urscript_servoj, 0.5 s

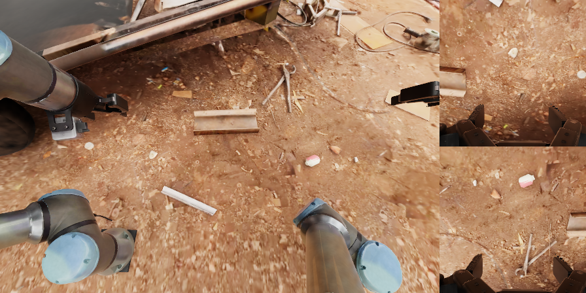R joints 45 -127 111 -94 -71 -41, 371 -458 418, 46 1 -89, -1 100 1, 88. L joints 39 -125 114 -90 -71 -59, 353 318 367, 37 8 -93, -19 98 1, 80. Camera 70 4 759, 44 1 -90, 2 -100 0
servoj([0.7796, -2.2144, 1.9326, -1.6461, -1.2336, -0.7200]) # right
rq_move(0) # right
servoj([0.6851, -2.1846, 1.9883, -1.5722, -1.2317, -1.0310]) # left
rq_move(22) # left

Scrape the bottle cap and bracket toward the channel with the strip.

servoj([0.7287, -2.1322, 2.1764, -1.6273, -1.3968, -1.5325]) # left
rq_move(75) # left
